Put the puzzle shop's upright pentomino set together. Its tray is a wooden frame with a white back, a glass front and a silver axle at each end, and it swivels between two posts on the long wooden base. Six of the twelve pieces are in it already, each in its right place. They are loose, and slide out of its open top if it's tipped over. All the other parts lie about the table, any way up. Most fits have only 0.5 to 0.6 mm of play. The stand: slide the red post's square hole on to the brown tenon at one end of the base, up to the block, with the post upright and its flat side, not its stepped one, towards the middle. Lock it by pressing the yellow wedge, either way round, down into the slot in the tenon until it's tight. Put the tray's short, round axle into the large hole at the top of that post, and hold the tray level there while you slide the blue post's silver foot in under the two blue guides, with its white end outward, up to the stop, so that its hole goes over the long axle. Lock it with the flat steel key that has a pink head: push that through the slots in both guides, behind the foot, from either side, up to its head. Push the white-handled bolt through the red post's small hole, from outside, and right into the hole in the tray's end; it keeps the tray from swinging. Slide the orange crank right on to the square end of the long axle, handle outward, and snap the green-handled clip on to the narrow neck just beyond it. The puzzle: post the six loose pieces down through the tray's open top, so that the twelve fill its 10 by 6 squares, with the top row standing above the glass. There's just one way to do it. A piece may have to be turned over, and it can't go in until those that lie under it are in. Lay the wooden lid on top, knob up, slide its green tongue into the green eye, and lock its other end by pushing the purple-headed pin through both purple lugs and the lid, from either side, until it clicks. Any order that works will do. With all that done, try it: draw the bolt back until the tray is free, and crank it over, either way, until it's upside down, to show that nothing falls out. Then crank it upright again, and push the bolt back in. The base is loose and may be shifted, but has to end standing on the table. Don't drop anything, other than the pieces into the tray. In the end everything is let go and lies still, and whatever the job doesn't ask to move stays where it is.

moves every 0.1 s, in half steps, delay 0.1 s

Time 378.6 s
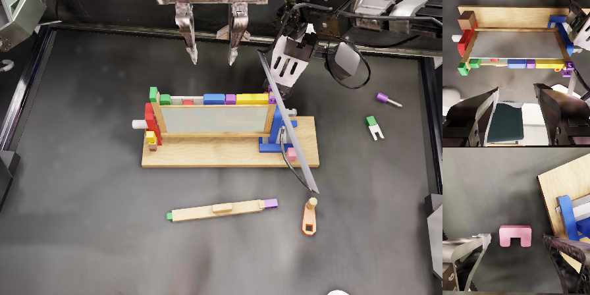C564 R529667363500600500537500593072 L495618342501588453400500498045

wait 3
R500512502
R502524500
R502530500
R504530496
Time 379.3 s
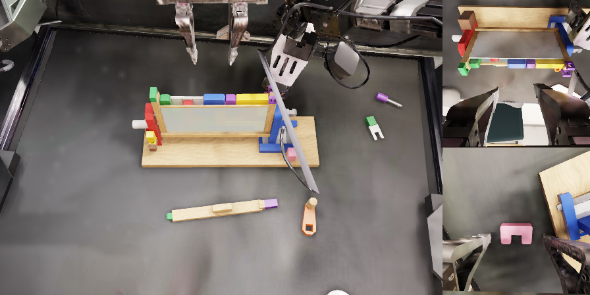C564 R528666364499600502537499593072 L495618342501588453400500498045

R509536491494500497500
R511540491494500495500
R511544489494500495500
R509542491495500494500
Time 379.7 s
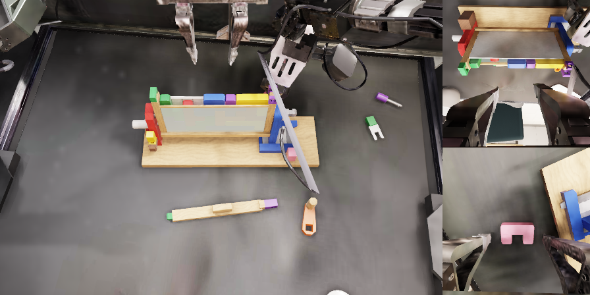C564 R528669365498600502538499593072 L495618342501588453400500498045

R509542489495498494500
R509538489495498494500
R511532489495498494500
R511528489496498496500
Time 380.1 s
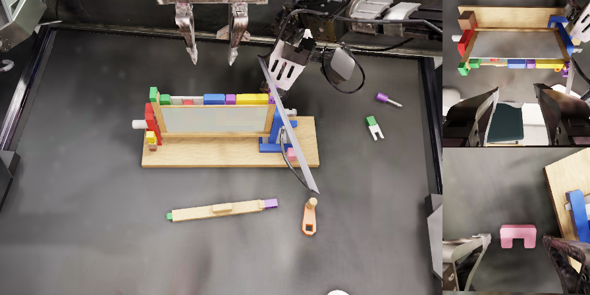C564 R528671365498600501538499593072 L495618342501588453400500498045

R511526489496500496500
R511524489495500494500
R509522489495498494500
R507516491
